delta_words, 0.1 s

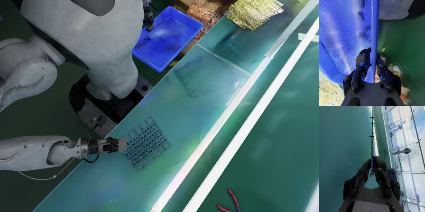R -143 748 139, 94 29 18, 34 -83 -44, 4. L -70 888 922, 10 93 -35, -75 30 59, 6. Camera 868, 0 92 38, 100 0 0

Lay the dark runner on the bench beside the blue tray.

R left 13 down 14 near 18 tipnear 3 cw 1 tipright 2 close 4 L right 2 up 35 away 1 tipaway 0 close 6
